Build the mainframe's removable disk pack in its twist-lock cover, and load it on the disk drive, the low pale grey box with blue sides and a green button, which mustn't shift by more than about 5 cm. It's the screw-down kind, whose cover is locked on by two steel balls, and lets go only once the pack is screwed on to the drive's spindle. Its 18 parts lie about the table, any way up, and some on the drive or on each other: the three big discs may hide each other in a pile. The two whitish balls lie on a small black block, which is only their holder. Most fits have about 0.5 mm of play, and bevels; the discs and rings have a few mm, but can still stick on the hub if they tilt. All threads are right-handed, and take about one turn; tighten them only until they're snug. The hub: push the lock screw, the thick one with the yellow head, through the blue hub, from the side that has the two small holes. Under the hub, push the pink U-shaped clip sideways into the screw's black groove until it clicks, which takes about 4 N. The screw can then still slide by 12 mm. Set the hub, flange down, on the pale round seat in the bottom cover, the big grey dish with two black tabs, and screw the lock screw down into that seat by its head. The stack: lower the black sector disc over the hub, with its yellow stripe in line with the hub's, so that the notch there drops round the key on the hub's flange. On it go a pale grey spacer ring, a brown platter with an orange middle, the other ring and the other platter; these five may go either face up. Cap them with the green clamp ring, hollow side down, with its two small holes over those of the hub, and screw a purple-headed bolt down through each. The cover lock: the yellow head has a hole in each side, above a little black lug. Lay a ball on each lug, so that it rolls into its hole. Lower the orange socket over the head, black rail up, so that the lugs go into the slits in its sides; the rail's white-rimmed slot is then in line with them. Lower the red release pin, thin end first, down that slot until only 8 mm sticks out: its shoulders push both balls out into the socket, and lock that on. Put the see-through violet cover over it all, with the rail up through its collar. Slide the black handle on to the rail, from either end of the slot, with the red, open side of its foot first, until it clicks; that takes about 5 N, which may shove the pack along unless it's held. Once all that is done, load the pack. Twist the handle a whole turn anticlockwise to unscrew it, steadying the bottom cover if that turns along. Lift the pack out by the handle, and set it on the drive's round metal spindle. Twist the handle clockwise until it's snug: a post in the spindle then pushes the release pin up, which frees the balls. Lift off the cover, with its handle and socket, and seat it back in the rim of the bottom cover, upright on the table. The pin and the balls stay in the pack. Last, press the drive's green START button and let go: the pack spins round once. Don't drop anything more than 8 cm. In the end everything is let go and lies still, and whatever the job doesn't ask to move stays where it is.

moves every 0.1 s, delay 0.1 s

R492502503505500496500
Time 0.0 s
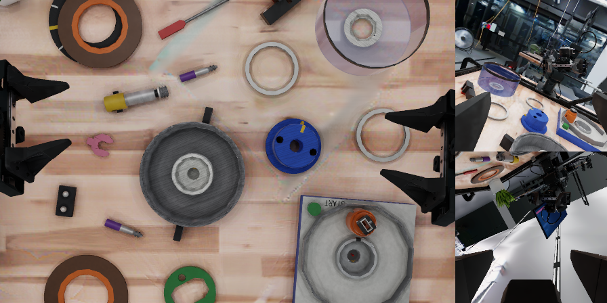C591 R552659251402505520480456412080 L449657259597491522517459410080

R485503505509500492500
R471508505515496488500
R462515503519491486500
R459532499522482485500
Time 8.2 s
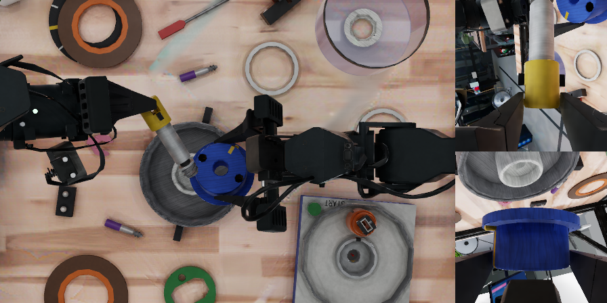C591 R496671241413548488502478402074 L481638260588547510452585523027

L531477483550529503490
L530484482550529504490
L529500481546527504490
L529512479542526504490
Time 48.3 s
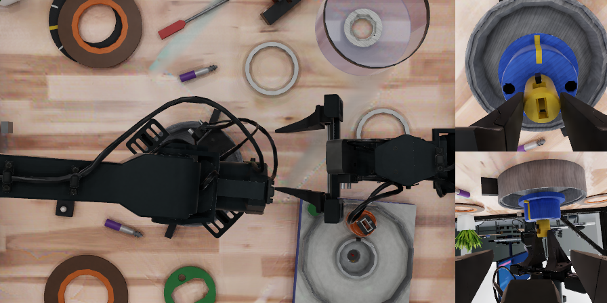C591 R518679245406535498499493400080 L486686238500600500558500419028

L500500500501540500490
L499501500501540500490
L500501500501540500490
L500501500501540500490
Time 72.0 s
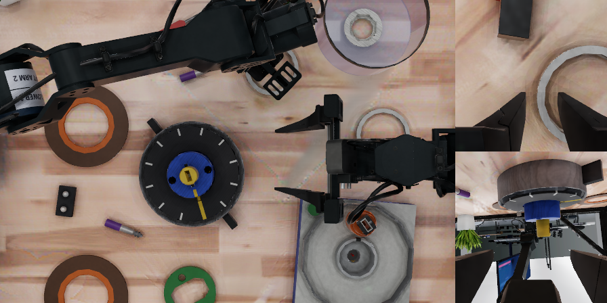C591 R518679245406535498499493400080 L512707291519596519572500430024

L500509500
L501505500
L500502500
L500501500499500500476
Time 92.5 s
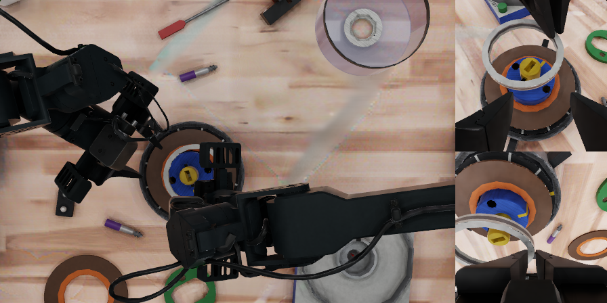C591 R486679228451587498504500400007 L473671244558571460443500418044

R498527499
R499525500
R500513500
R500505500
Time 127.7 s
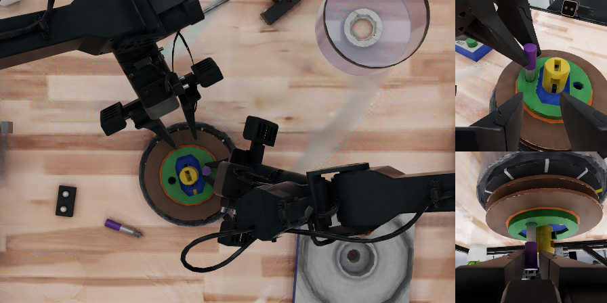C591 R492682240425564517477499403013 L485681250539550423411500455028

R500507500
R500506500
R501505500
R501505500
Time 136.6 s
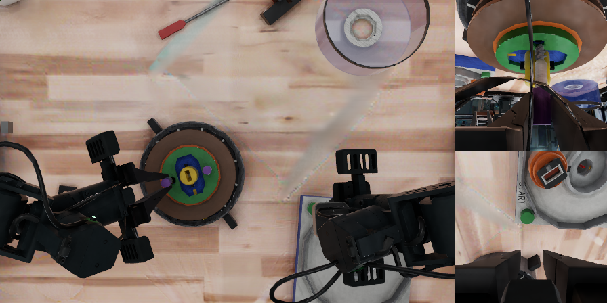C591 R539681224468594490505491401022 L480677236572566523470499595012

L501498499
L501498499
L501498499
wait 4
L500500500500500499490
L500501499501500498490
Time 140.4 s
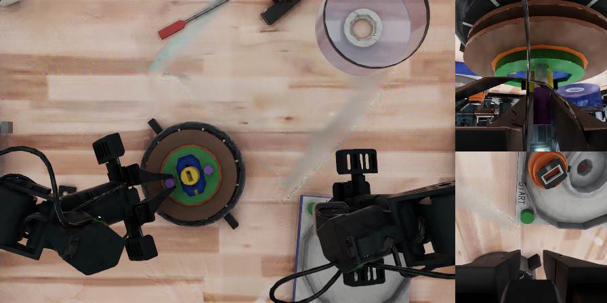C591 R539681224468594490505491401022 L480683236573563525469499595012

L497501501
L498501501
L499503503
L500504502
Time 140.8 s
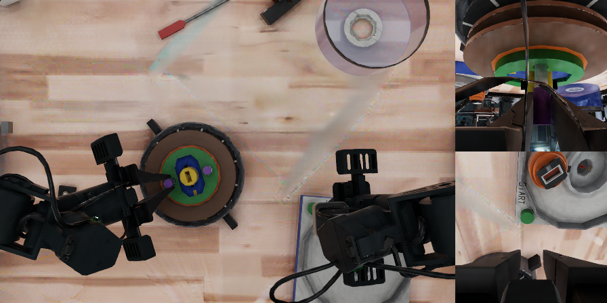C591 R539681224468594490505491401022 L480683236574563524469500595013

L501503501
hold
L501501500
L500502500
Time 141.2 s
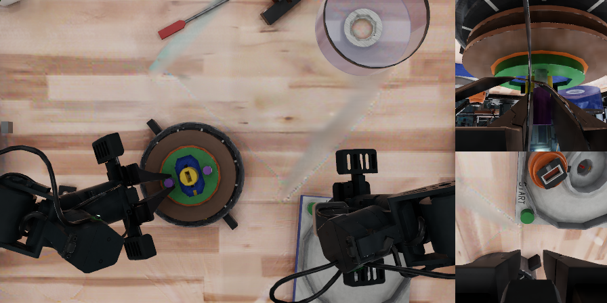C591 R539681224468594490505491401022 L480684236573564524470500595013

L500503501
L500500500
L500500500
hold
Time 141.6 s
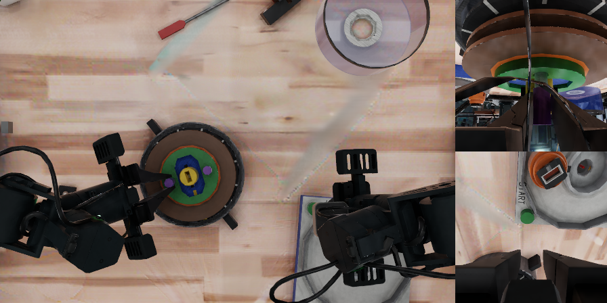C591 R539681224468594490505491401022 L480684236573564524470499595013

hold
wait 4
L500502500
L500504501499501500490
L501503500
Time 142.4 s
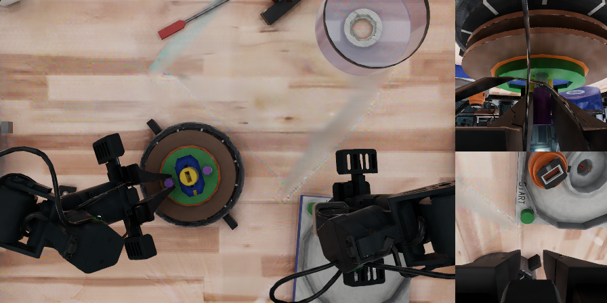C591 R539681224468594490505491401022 L480685236574563524470500595013

L500503500
hold
hold
hold
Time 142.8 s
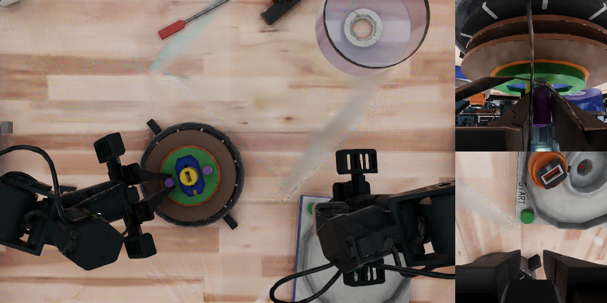C591 R539681224468594490505491401022 L480686236574563523470500595013

hold
L500500501500500501514
L500500500500500500509
L501499500500500500507
hold
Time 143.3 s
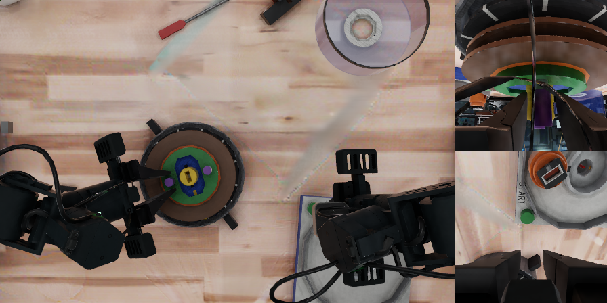C591 R539681224468594490505491401022 L480686236574564522471500596021

hold
hold
L495492499
L490484497
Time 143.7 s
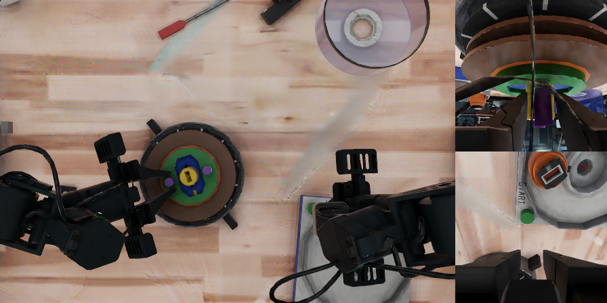C591 R539681224468594490505491401022 L479685236573564522471500596021

L486476496496497499500
L485472496491493498500
L490475497477481496500
L497481498465470495500
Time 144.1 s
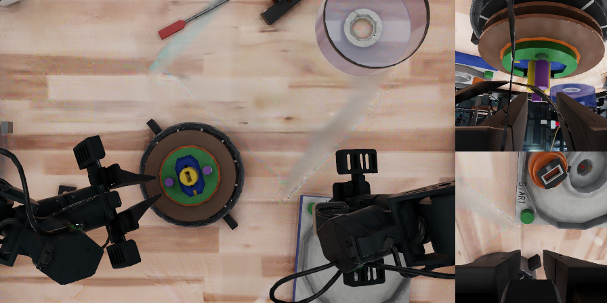C591 R539681224468594490505491401022 L474675234572565522460514591021

L503486499458463494500
L505490499457462494500
L506494500457461494500
L507495500457460494500
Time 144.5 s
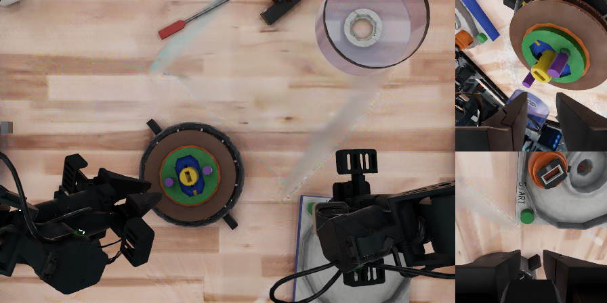C591 R539681224468594490505491401022 L476671234568571520428559536021

L508496500459459496500
L508497501460458496500
L507497501461457497500
L506498501461456497500
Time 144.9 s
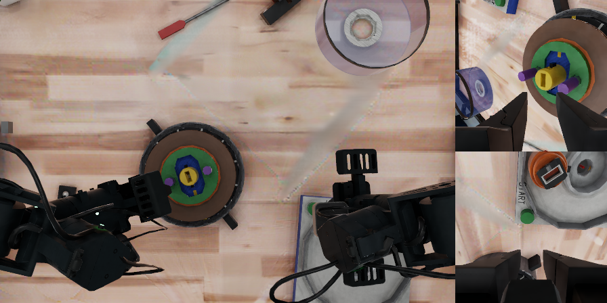C591 R539681224468594490505491401022 L479670234561577517434562457021

L505498501463455498500
L504499501464454499500
L503498501465454500500
L503499501466453500500
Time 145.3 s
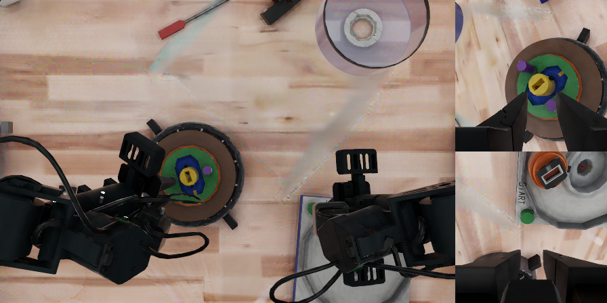C591 R539681224468594490505491401022 L480669234553584515483527405021

L502500501468451501500
L501500501470451502500
L500499501472450503500
L500499501473449504500
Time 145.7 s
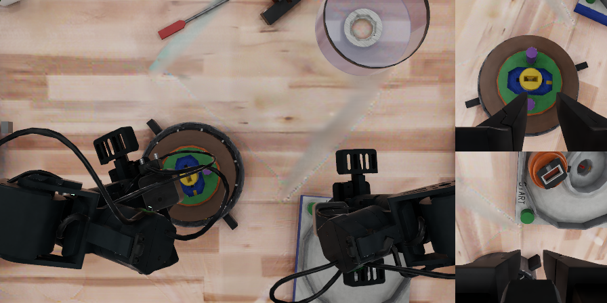C591 R539681224468594490505491401022 L481669234542590511549488414021

L500499501474448504500
L500500501476447504500
L499500501478446505500
L498500501480446506500
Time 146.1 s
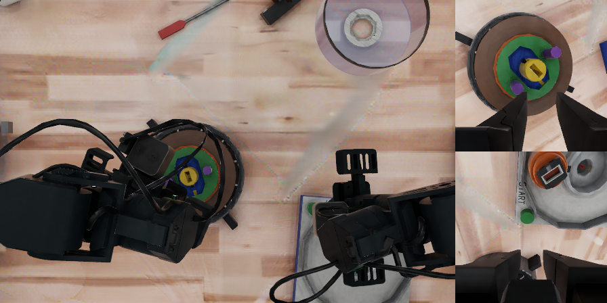C591 R539681224468594490505491401022 L481669234530595508594473478021

L497501501482445507500
L497501501484445507500
L497502502486444508500
L497503501488444509500
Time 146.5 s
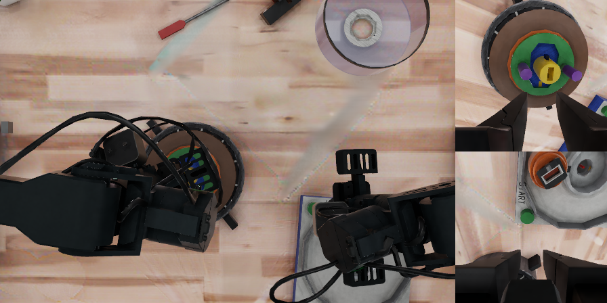C591 R539681224468594490505491401022 L480670235515599504582485555021

L497508501490446509500
L498512501492447509500
L499521499495464507500
L500527500498479504500
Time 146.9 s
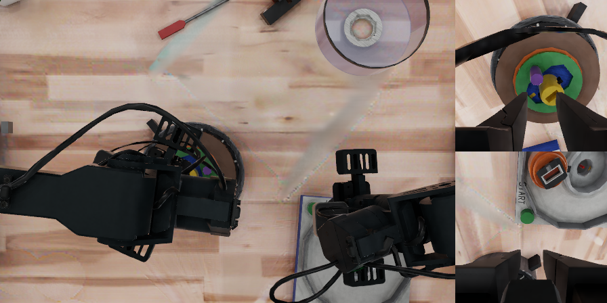C591 R539681224468594490505491401022 L479674236501600500528499596021

L500519500499492502500
L501506500
hold
hold
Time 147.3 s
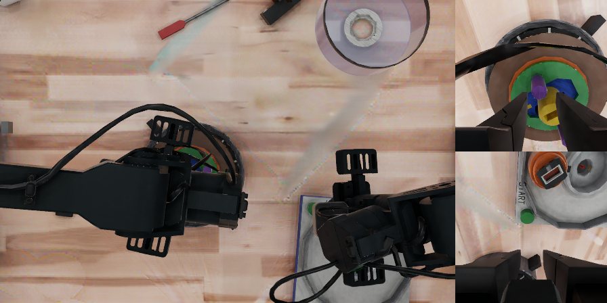C591 R539681224468594490505491401022 L479679236500600500521500598021

hold
hold
L500504500
L500509499500501499500
L499511500
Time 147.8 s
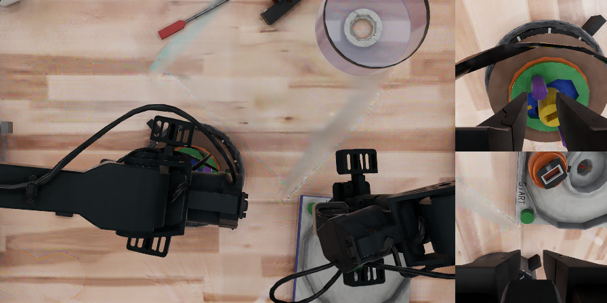C591 R539681224468594490505491401022 L479681235500600500522500598021

L499508500
L500504500
hold
L499500500500500500478
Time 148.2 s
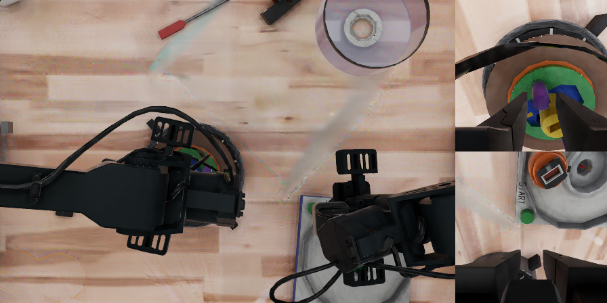C591 R539681224468594490505491401022 L479683235501600500522500597021

L499500500500500500478
L500500500500500500487
L500500500500500500488
L500499501500500500488
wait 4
L501500500501523500490
L500502500502546500490
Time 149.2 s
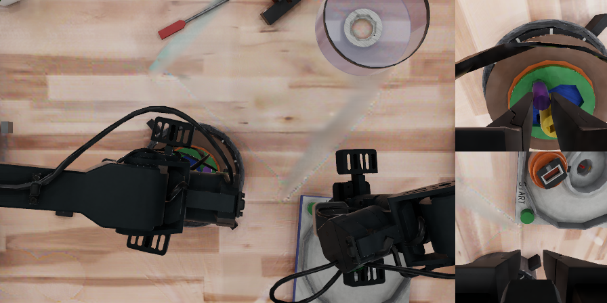C591 R539681224468594490505491401022 L479683235501600500531500595013

L500504500502557500490
L500503500501557500490
L500502500501556500490
L499502500502556500490
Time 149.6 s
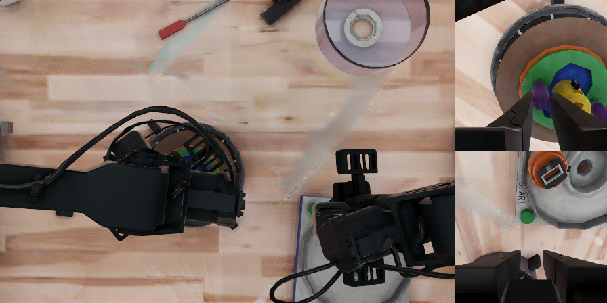C591 R539681224468594490505491401022 L479683235501600499590500543013

L499502500502556500490
L500502500502557500490
L500501500502557500490
L500502500502557500490
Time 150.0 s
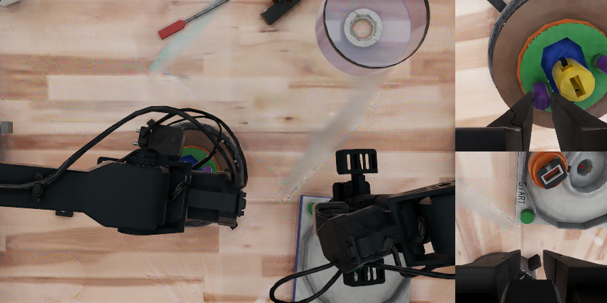C591 R539681224468594490505491401022 L479684235501600500594499466013

L500502501501557500490
L500502500501557500490
L500502500502557500490
L500502500502556500490
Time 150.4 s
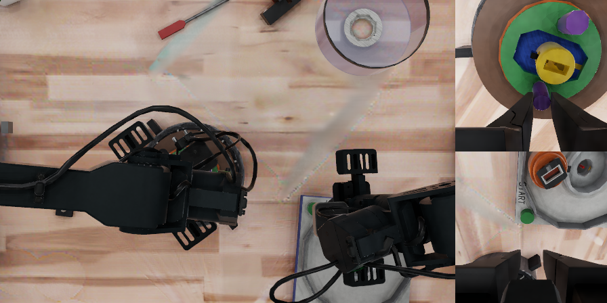C591 R539681224468594490505491401022 L478684235501600499541499409013

L500502501502556500490
L500501500502557500490
L500502500502557500490
L500501500502557500490
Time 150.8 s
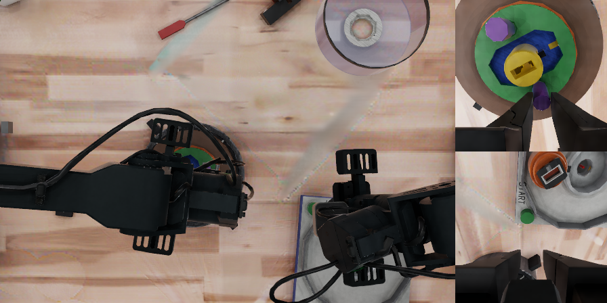C591 R539681224468594490505491401022 L478684235500600500464500407013

L499502500502556500490
L500502500502556500490
L500502500501542500490
L500501500501529500490
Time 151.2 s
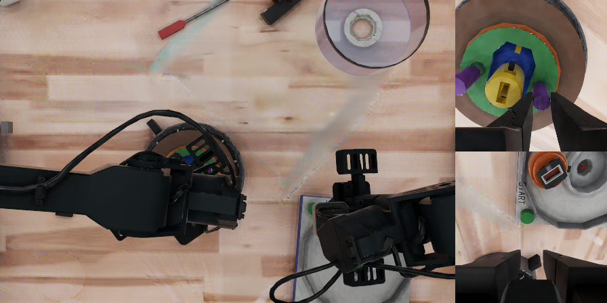C591 R539681224468594490505491401022 L478684236501600500410501456013

L500502501501520500490
L500501500501521500490
L500501499500521500490
L500502500500521501490
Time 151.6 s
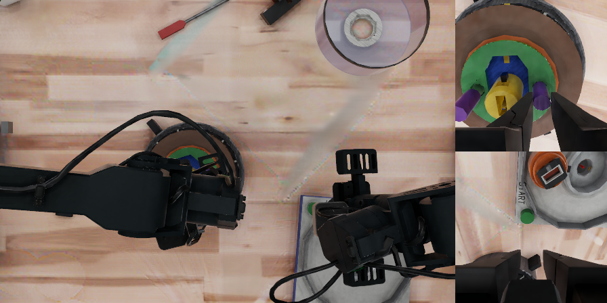C591 R539681224468594490505491401022 L478685236501600500402501482013

L500502501501521500490
L500501500501521500490
L499502500501521500490
L500501500501521500490
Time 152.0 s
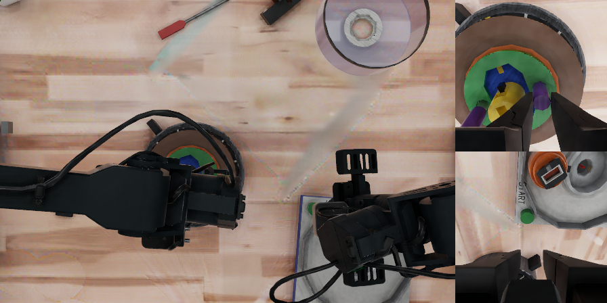C591 R539681224468594490505491401022 L479685236501600500401501511013

L500502500501521500490
L500502500500521501490
L499502501500521501490
L500501501501521500490
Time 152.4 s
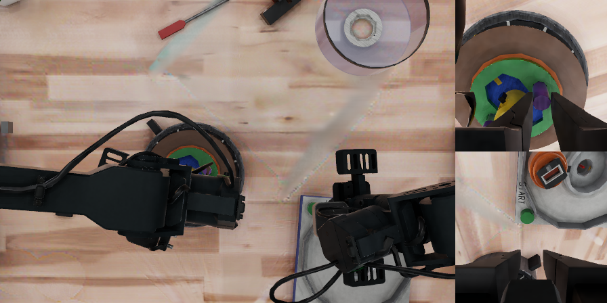C591 R539681224468594490505491401022 L479685236501600500408501540013

L500502500501521500490
L500502500501521500490
L500501500501521500490
L500500500500500500490
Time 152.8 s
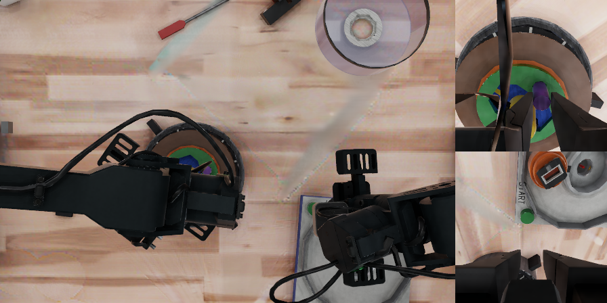C591 R539681224468594490505491401022 L479685236501600500424501565013

L500500500500500500490
hold
L500500500500505500490
hold
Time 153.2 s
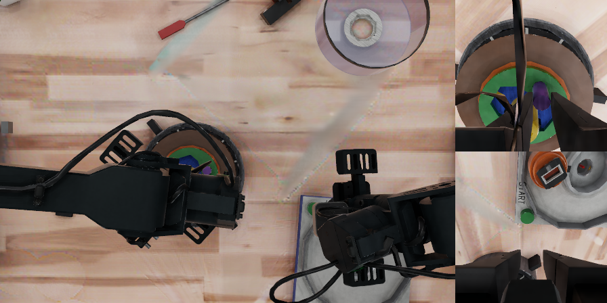C591 R539681224468594490505491401022 L479685236501600500425501566013

hold
L500501500500499500514
L501501500500500500505
hold
hold
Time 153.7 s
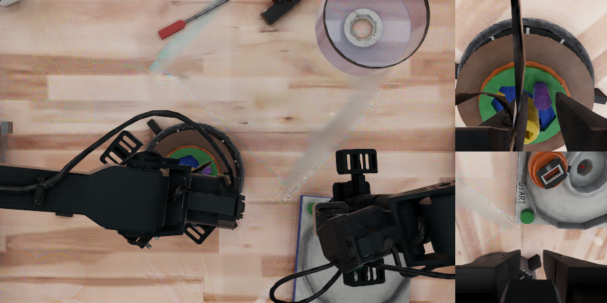C591 R539681224468594490505491401022 L479685235501600500424501566018

hold
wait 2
L499489500
L499479500
L500472500500485499500
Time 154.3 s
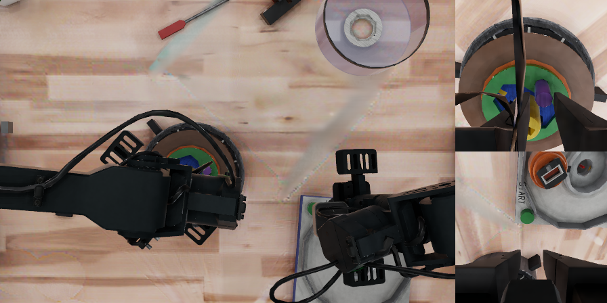C591 R539681224468594490505491401022 L479681235501600500424500566018

L501471501499471499500
L504480502498454498500
L505488501497446499500
L506496502497441499500
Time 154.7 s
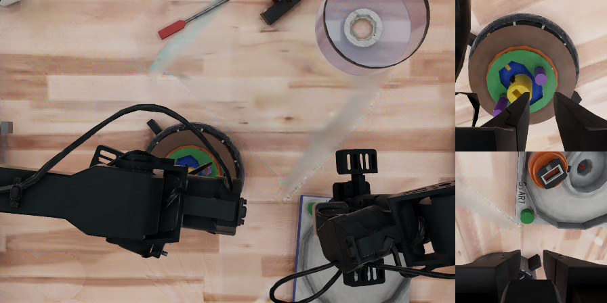C591 R539681224468594490505491401022 L480673236503600500401503515018

L506498502497441499500
L506500502496441500500
L508501501496441499500
L507501502496442499500
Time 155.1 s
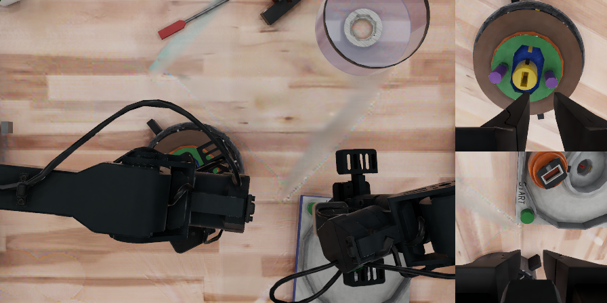C591 R539681224468594490505491401022 L482673236504600500422503438018

L506501502496441500500
L507500502496441500500
L507500502496441500500
L507500502495441500504
